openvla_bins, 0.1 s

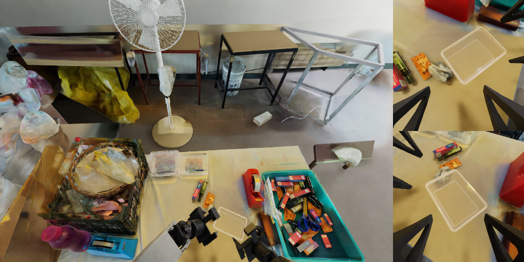R 200 444 762, -38 -7 92, 85 -41 32, 89. L 59 410 787, 56 24 79, 49 67 -55, 89. Base. Camera 961, 0 -63 -78

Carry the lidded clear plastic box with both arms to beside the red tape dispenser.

128 128 128 128 128 128 251 128 128 128 128 128 128 253 129 128 128
